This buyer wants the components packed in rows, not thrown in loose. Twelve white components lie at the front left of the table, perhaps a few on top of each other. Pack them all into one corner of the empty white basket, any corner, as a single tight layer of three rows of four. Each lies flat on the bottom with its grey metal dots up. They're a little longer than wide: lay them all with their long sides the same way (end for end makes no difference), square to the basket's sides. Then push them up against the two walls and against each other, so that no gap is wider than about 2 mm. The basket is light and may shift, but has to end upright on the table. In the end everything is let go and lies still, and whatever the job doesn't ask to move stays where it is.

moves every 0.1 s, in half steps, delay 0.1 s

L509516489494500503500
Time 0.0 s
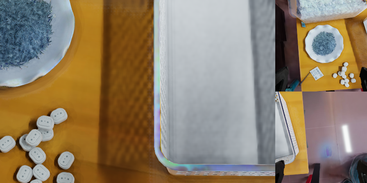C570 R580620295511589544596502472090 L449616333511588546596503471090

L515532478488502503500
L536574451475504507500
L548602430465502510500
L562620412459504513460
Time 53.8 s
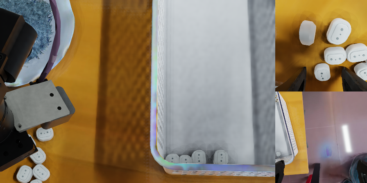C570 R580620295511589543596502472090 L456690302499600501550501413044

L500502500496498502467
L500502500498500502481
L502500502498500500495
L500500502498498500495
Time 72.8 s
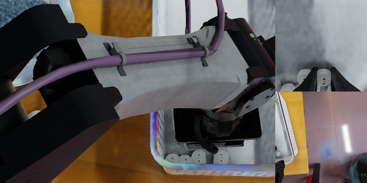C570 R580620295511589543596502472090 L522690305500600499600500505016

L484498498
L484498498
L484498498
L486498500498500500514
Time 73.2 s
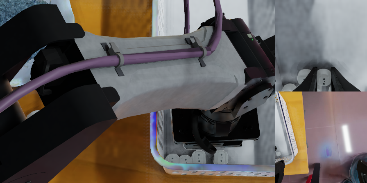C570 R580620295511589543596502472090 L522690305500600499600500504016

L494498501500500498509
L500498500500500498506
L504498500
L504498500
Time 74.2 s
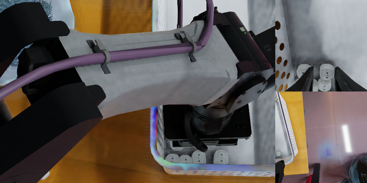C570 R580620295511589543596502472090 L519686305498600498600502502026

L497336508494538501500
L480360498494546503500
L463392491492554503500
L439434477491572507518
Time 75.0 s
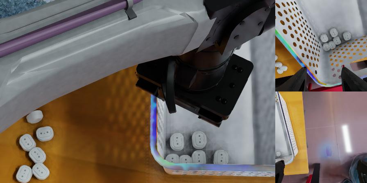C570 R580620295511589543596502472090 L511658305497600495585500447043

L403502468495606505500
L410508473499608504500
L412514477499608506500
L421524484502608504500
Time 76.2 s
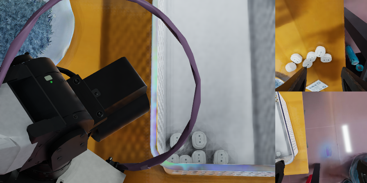C570 R580620295511589543596502472090 L470678289483598506454497411043

L499530508506544497500
L509512511505526495500
L511504511503514496500
L511498509504508498500
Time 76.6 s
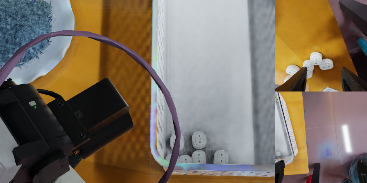C570 R580620295511589543596502472090 L467684289484598511436498423043

L509498507504506498500
L509498505
L506498503
L506498501
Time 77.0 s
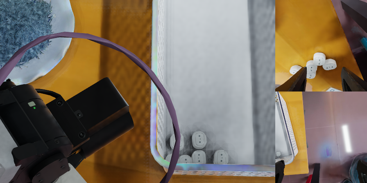C570 R580620295511589543596502472090 L468684290485598512435499424043

L504498501
hold
hold
hold
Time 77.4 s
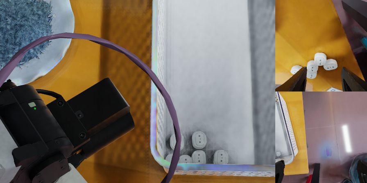C570 R580620295511589543596502472090 L468684290485598512434500425043

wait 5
L504504503500490500507
L505508507500482498507
L505512509500478498500
L505514509500478500500
L503512508500484500500
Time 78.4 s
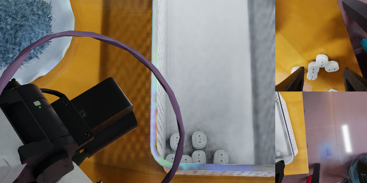C570 R580620295511589543596502472090 L469685291485598512437500422049

L502512504500488500500
L502516504500492498500
L500522504500492498500
L498526502498494500500
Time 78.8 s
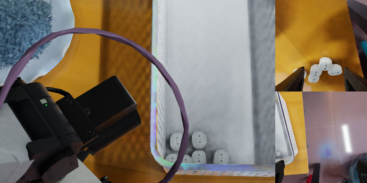C570 R580620295511589543596502472090 L470686292486598513440501420049

L492530497496494502500
L489530493496494502500
L487528494496494502500
L487522494496494502500
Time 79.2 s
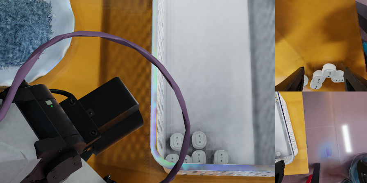C570 R580620295511589543596502472090 L471689292486598513440502420049

L487516494496494502500
L487512492497494504500
L485510492495494505500
L485510492495496505462
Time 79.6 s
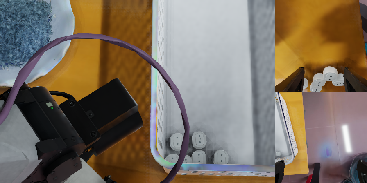C570 R580620295511589543596502472090 L471689292486598513441503420049

L485510492495496505462
L487508492497496504477
L489508491496498502495
L489508491497498504495
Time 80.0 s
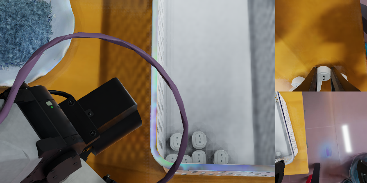C570 R580620295511589543596502472090 L471690292486598513442502419016

L489506493497498504495
L489506493497498504506
L489506493
L487486490495498507500
L482468486495496507500
L488434485493468509500
L505402489497440506500
L530380498500414502500
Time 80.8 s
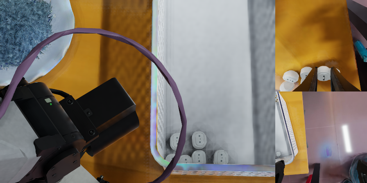C570 R580620295511589543596502472090 L469686291481598509448498415016

L535376494500398502500
L539388489497392504500
L545400488495388505500
L557418491495386505500
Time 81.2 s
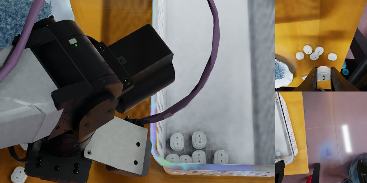C570 R580620295511589543596502472090 L478668295482598504492502400016

L569430491495386505500
L586450495496386502500
L597464498496386502500
L607478503496384502500
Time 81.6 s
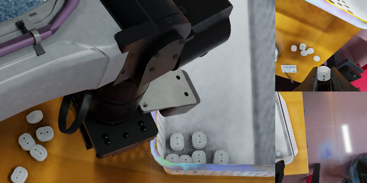C570 R580620295511589543596502472090 L490659298483598493545501411016

L616488506496384502500
L620492507498386502500
L622494507498388502500
L614492506498396500500
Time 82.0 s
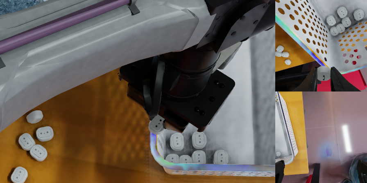C570 R580620295511589543596502472090 L509659302489598485585501447016

L605494505498404500500
L577492501498428500500
L556492499498452500500
L530492494498472500500
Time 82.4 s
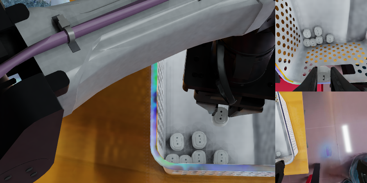C570 R580620295511589543596502472090 L524660304497598482599501488016

L515490494498486500500
L507490491498494502500
L507490493
L507492493
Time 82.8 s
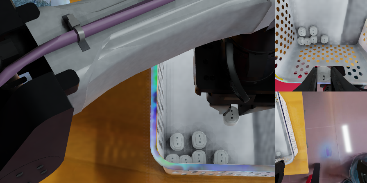C570 R580620295511589543596502472090 L526659304499598482600501497016

L505492491
L503494492
L501496494
hold
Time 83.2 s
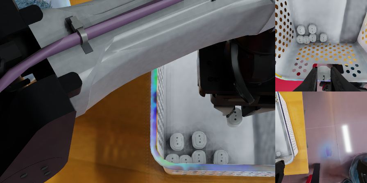C570 R580620295511589543596502472090 L527659304498598481600501497016

hold
hold
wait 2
L504506516
L504514530500502498500
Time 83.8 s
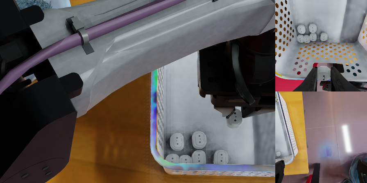C570 R580620295511589543596502472090 L527659303498598481600502497016

L514556533501502494500
L518596532505502489500
L512626519503502490500
L509636509503502492500
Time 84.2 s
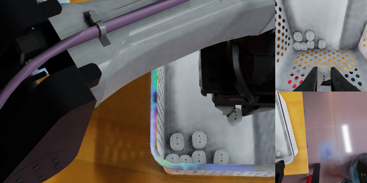C570 R580620295511589543596502472090 L527667305498598480600502497016

L509606509503502492500
L509574511505502491500
L513546510505502489500
L509536507505502491500
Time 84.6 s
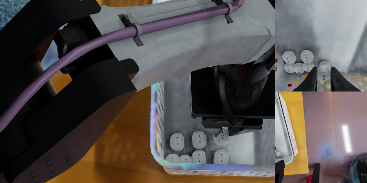C570 R580620295511589543596502472090 L527683305497598480600502497016

L504534503
L500532500
L498528498
L494522499500502500500
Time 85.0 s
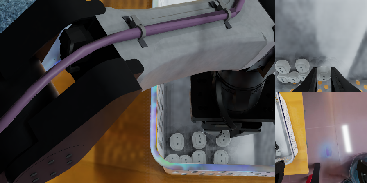C570 R580620295511589543596502472090 L527686305500598481600500497016

L490516499
L486514500
L478512501
L472508499
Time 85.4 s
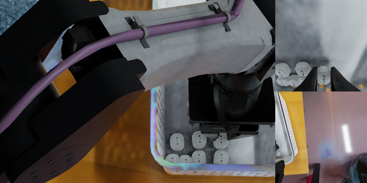C570 R580620295511589543596502472090 L526688305499598480600501497016

L476502503
L476498505
L480498504
L483498506
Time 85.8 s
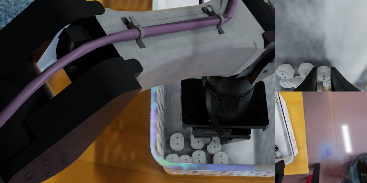C570 R580620295511589543596502472090 L524689303499598479600500497016

L485498506
L485498506
L485498506
L485498506
L489498507502500500514
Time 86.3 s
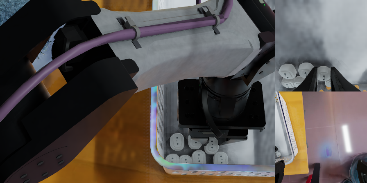C570 R580620295511589543596502472090 L523689303499598479600500496016

L495498507504500500509
L499496506504500500505
L505494505
L504492503
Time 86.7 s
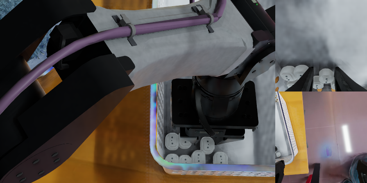C570 R580620295511589543596502472090 L522690304498598479600501496026

L506492503
L506492501
L504476501
L500462502498500500500
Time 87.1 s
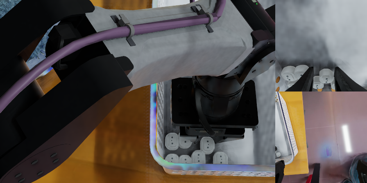C570 R580620295511589543596502472090 L522689304499598480600501496026

L496422500497502504500
L490390501495504507500
L488360503497506506500
L482348504499506506500
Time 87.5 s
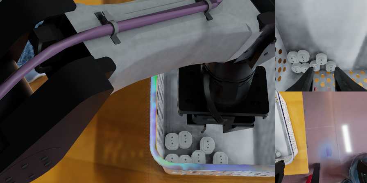C570 R580620295511589543596502472090 L524678306500598481600499495026

L455374495501510506509
L426406485501512508509
L381456470503518508506
L359492467507522507500
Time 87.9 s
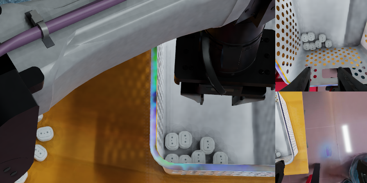C570 R580620295511589543596502472090 L520657307502599486599496490034

L344516461509524505500
L355520468512526501500
L366536476514528496500
L373548480515528494500
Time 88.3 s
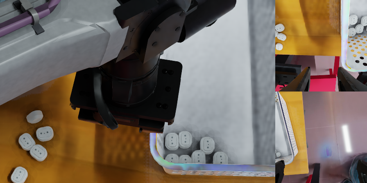C570 R580620295511589543596502472090 L493658299498599489598500481034

L385578486515528494500
L398596490515530494500
L421606496514528496500
L436606500512524497500
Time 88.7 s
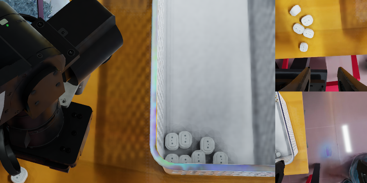C570 R580620295511589543596502472090 L471669293498600494596500471034

L460580505509518495500
L474558505507512495500
L495528511507510495500
L503516512504506498500
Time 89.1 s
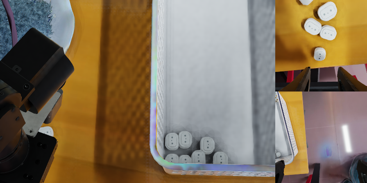C570 R580620295511589543596502472090 L462682291498600497594501465034

L507508509
L505506505
L502506502
L502506502
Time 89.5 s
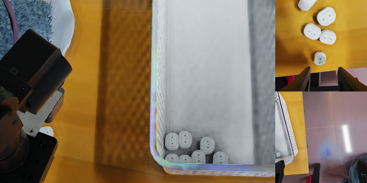C570 R580620295511589543596502472090 L462682292499600499593500463034

L502506502
L502504502
hold
hold
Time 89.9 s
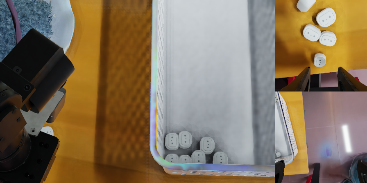C570 R580620295511589543596502472090 L463683292499600498593501463034

hold
hold
L498506498500508498500
L494512497502518498500
L489516495502520498500
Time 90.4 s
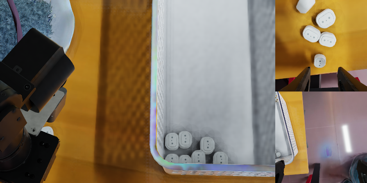C570 R580620295511589543596502472090 L462683293499600498592501462034

L487518492500520500500
L494512497502512498500
L498510500502506498500
L500514502
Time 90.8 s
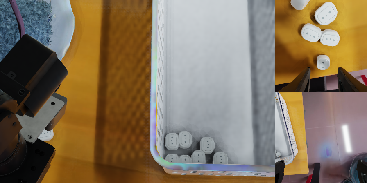C570 R580620295511589543596502472090 L461686292499600498589500454034

L502520502
L500524500
L500524498
L500520498
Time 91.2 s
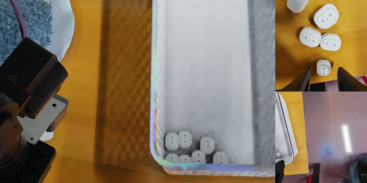C570 R580620295511589543596502472090 L461688292499600498589500454034

L500518498
L500514496
L498508496
L498504496
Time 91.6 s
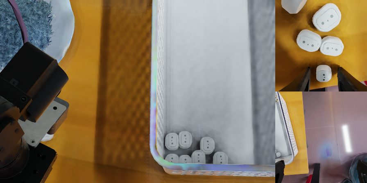C570 R580620295511589543596502472090 L461690292499600499589500454034

L498502496
L497502494498500500476
L497502494498500500476
L498502496498500500486
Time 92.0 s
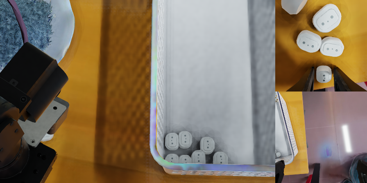C570 R580620295511589543596502472090 L461691292499600499589500454020

L497502494498500500494
L497502494498500500494
L499502494498500500494
L497482490496500502505
L494462487495500505500
L508418487493488505500
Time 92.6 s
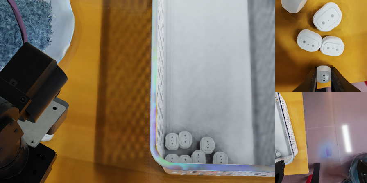C570 R580620295511589543596502472090 L460690291499600498589500454016

L527380493495478505500
L557354503499470504500
L569346502499462504500
L597370506497458504500
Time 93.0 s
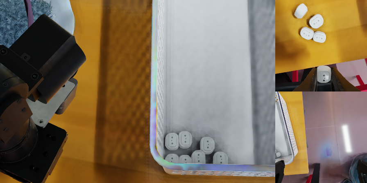C570 R580620295511589543596502472090 L468672294500600500591500459016

L620398511495454505500
L643444513495454505500
L655474517496456502500
L659494519496458502500
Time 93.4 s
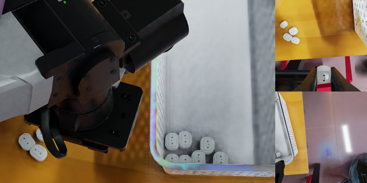C570 R580620295511589543596502472090 L489657297499600499596501472016

L664500520498458502500
L658500521500462500500
L647498516500466500500
L608496511500474500500
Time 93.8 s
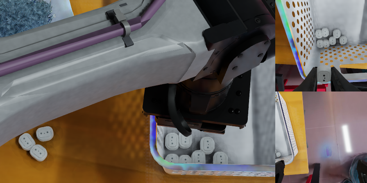C570 R580620295511589543596502472090 L517659302499600498599501487016

L575496505498482500500
L532496496499488504500
L511496493497492504500
L501496490499494504500
